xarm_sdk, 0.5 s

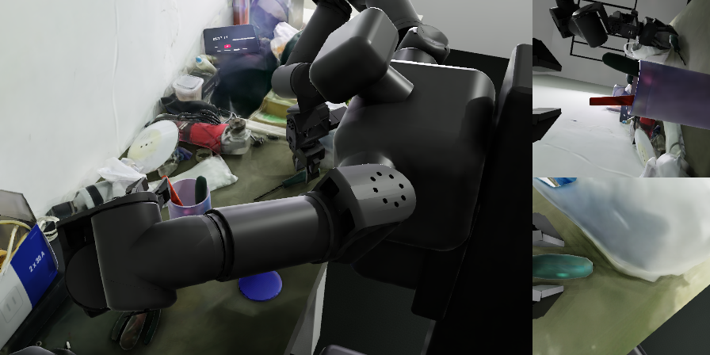R 233 -325 26, 6 -20 -98, -79 59 -17, 42. L 418 82 254, 10 -99 -11, 97 12 -19, 40. Camera -90 791 996, 28 -71 -65, -93 -36 0
right.set_servo_cartesian([233.3, -324.6, 26.5, -170.3, -7.0, -128.2])
right.set_gripper_position(338)
left.set_servo_cartesian([417.7, 82.5, 254.2, -119.3, 77.3, 157.1])
left.set_gripper_position(316)

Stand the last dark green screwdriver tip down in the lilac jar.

right.set_servo_cartesian([234.3, -325.4, 19.9, -170.0, -7.3, -128.2])
right.set_gripper_position(334)
left.set_servo_cartesian([417.8, 82.5, 254.2, -119.0, 77.2, 157.3])
left.set_gripper_position(319)
